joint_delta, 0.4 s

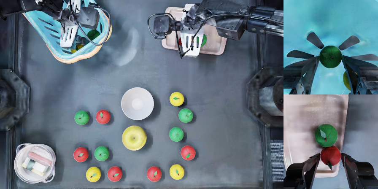R joints -32 10 24 1 53 -28, 189 -160 34, 1 2 -100, -100 6 -1, 46. L joints 47 9 35 -40 37 86, 209 153 28, -10 -45 -88, -99 17 3, 45. Camera -34 -9 719, 7 0 -100, -1 -100 0

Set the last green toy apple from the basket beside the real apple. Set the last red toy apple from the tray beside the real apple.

R506456468501568493484 L494443474546548438485
